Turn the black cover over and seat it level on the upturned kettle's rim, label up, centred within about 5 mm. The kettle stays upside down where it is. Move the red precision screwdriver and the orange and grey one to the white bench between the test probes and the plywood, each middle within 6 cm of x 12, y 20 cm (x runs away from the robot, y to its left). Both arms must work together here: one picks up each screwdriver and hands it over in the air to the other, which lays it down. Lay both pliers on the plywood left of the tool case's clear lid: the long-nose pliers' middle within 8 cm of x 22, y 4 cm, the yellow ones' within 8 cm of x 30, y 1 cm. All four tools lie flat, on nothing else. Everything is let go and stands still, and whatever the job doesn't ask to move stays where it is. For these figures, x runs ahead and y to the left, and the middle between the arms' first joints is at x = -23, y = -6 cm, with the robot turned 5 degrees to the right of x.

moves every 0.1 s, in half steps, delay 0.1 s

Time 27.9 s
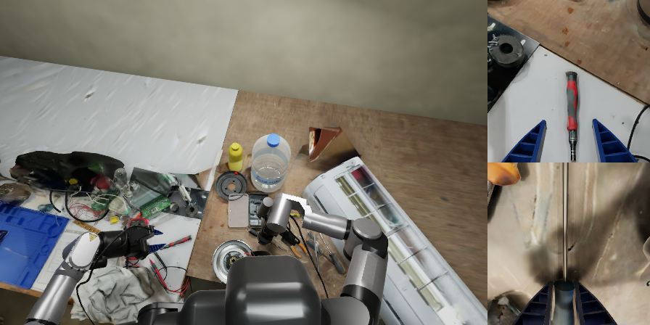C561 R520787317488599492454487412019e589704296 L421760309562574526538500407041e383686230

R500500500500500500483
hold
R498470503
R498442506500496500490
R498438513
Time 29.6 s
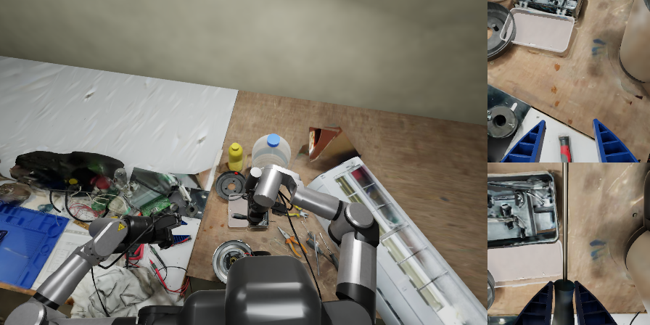C561 R502756329482598494496493400019e575690305 L449746315564575518527500404041e383680242

R433480475507476504490 L554474512501508498500e504522531
R454486482505484503490 L537480510503506499500
R455488485505484503490 L533490508
R444486480506480502490 L542496509500504500500
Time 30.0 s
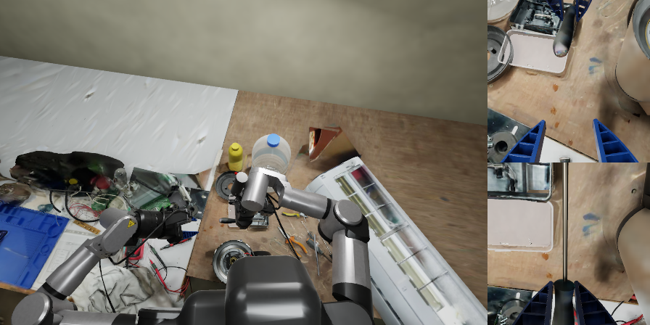C561 R492753325481598495510497401019e568689307 L457742317564575516524500403041e384683248

R436482477505478503490 L548494507501506498500
R456486483505484503490 L534494506
R483494493 L530508505
R496498499 L530520505
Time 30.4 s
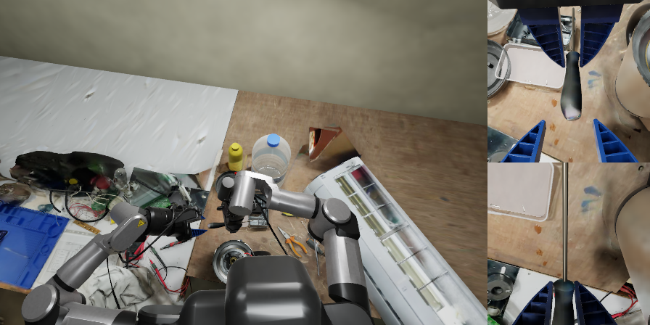C561 R483751322479598496521500402019e562688307 L465742319565574515522500403041e385686252

L530520505500504500500
L519512503
L514510504
L512512503
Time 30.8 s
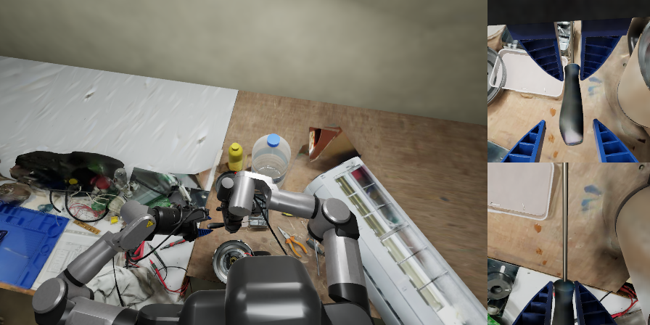C561 R482751322479598496521500402019e561688307 L469745319565575514521500402041e386690256

L511512502
L509510501
L508510503
L509508504
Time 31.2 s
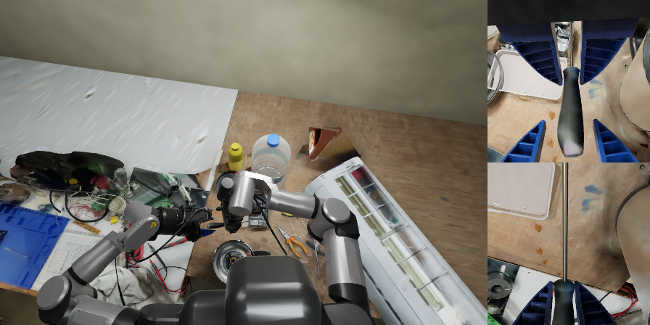C561 R482751322479598496521501402019e561688307 L471747320565575514521500402041e387692257

L509508504
L508508503
L504506501
hold
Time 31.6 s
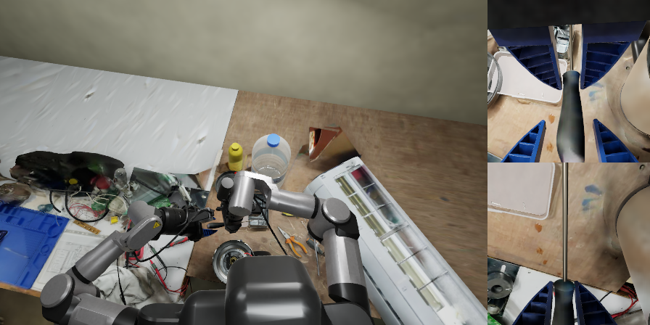C561 R482751322479598496521501402019e561688307 L472749320565574514521500402041e388694258

hold
hold
L500500500500500500460
L500500500500500500460
L500500500500500500474
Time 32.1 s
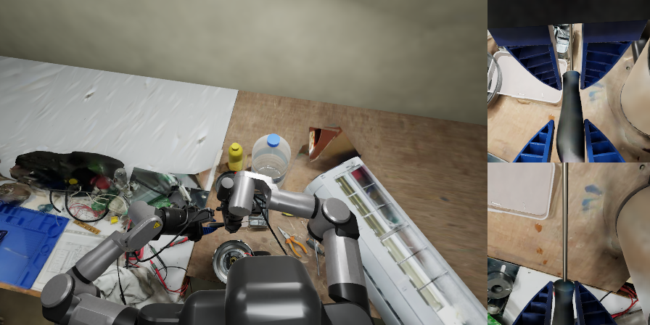C561 R482751322479598496521501402019e561688307 L473749320565574514521500402023e388694258

L500500500500500500477
L500500500500500500477
L500500500500500500477
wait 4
R501500498500500500515
R501500498500500500515
R500500500500500500511
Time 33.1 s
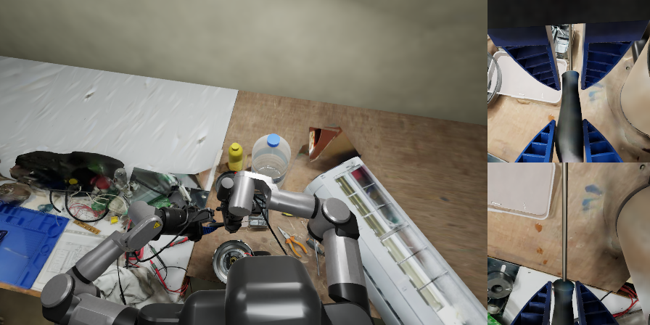C561 R482751321479598496521501402031e562688307 L473749320565574514521500402023e388694257

hold
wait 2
R526482505500498500500 L485502497
R549466508503494499500 L472504496
R559460515504494501500 L464506496
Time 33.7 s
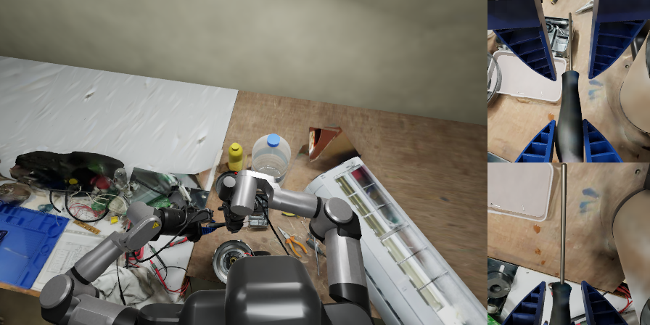C561 R486749322479598496523501403032e564688307 L471749319565574514520501402023e387693256

R552484505507480504500 L458510494
R547506502510470507500 L449514493500496500490
R545518496511468505500 L447516494
R544518498511466505500 L448518495499496497490
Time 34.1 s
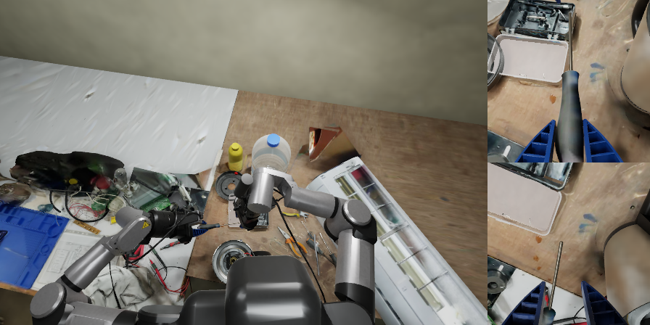C561 R497747323477597499542509410032e577687306 L461752318565574515521501402023e385691250

R543518497511466505500 L451522499499494497490
R543520497511468505500 L451526499498494499490
R544520495511468505500 L452524500499494497490
R544518495512468503500 L452524500499494497490
